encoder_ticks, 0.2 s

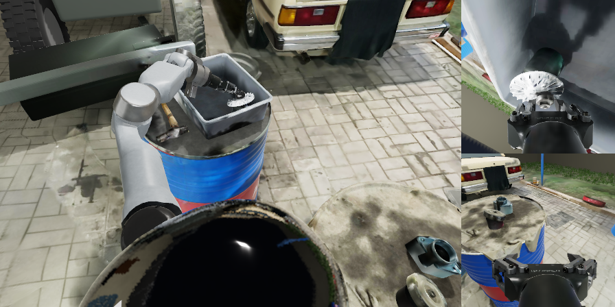R joints -143 49 112 120 55 -31 -49, 297 -474 168, 77 30 -57, 36 -93 -1, 102. L joints 149 11 -85 -34 78 -33 -48, 563 758 109, 76 -17 -62, -13 90 -41, 39. Camera -20 -39 866, 37 54 -75, 83 -56 0
415,2603,3320,3416,2676,1701,1488,102,3740,2178,1081,1656,2940,1668,1507,39

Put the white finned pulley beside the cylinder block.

415,2603,3320,3416,2676,1701,1488,102,3711,2169,1074,1647,2958,1653,1511,0
